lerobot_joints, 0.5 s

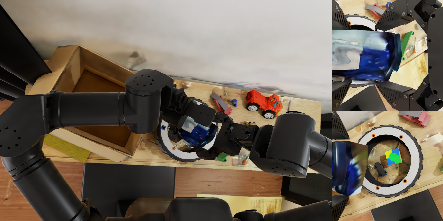R joints -150 -39 117 -119 38 -76 12, 285 -111 279, 8 15 -98, -92 40 -2, 101. L joints 75 143 97 -119 61 51 -54, 309 -59 260, -21 -52 -83, -91 41 -3, 89. Camera 277 230 1019, 9 -27 -96, 8 -96 28
{"right_j1.pos": -149.9, "right_j2.pos": -39.2, "right_j3.pos": 117.0, "right_j4.pos": -118.5, "right_j5.pos": 38.2, "right_j6.pos": -75.8, "right_j7.pos": 12.3, "right_grip.pos": 93, "left_j1.pos": 75.4, "left_j2.pos": 142.5, "left_j3.pos": 96.8, "left_j4.pos": -119.0, "left_j5.pos": 61.2, "left_j6.pos": 50.8, "left_j7.pos": -53.6, "left_grip.pos": 83}

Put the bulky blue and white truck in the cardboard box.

{"right_j1.pos": -155.8, "right_j2.pos": -38.5, "right_j3.pos": 110.8, "right_j4.pos": -108.8, "right_j5.pos": 40.3, "right_j6.pos": -89.1, "right_j7.pos": 2.2, "right_grip.pos": 93, "left_j1.pos": 75.4, "left_j2.pos": 142.5, "left_j3.pos": 96.8, "left_j4.pos": -119.0, "left_j5.pos": 61.2, "left_j6.pos": 50.8, "left_j7.pos": -53.6, "left_grip.pos": 45}
